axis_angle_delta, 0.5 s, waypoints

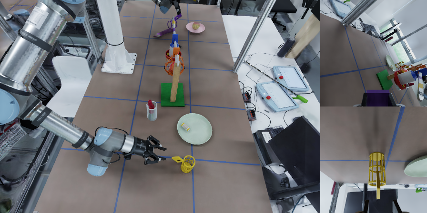R 417 -854 196, 85 0 -53, 1 100 0, 45. L 479 308 292, 28 -85 -44, -35 -52 78, 38. Camera 406 -1129 996, -2 57 -82, 100 7 2

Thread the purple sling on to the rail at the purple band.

right gripper: 4.5
left position: -4.9 -3.8 5.4; rotation: 0.03 -0.85 -0.53 57.0; gripper: 0.0
